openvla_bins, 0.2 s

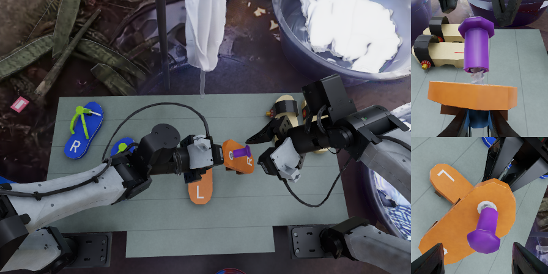R 119 33 600, -73 26 63, -52 -82 -26, 55. L 36 51 643, 88 -1 48, 15 96 -25, 17. Camera 883, 2 -31 -95

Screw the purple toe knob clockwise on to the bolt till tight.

128 128 128 128 128 128 144 128 128 128 128 128 128 0
